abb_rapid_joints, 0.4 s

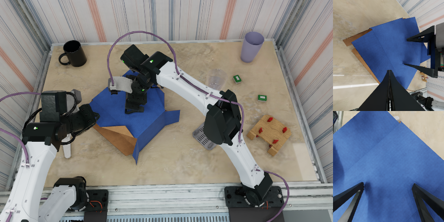R joints 49 133 132 -66 -20 -40, 318 132 159, -1 50 -86, 100 3 1, 90. L joints -2 49 45 -46 24 -33, 240 230 193, 58 -40 -71, 19 -78 59, 0. Camera -169 -2 936, 50 0 -87, -2 -100 -1
T_ROB_R: MoveAbsJ [48.7,133.3,131.7,-65.5,-20.2,-40.2], vmax, fine, tool0;
T_ROB_R: g_MoveTo 89.7;
T_ROB_L: MoveAbsJ [-2.0,49.0,44.9,-46.2,23.5,-33.2], vmax, fine, tool0;
T_ROB_L: g_MoveTo 0.0;

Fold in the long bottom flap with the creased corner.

T_ROB_R: MoveAbsJ [48.6,134.2,130.8,-66.5,-19.7,-40.4], vmax, fine, tool0;
T_ROB_R: g_MoveTo 90.9;
T_ROB_L: MoveAbsJ [2.0,49.6,43.1,-41.1,22.7,-23.3], vmax, fine, tool0;
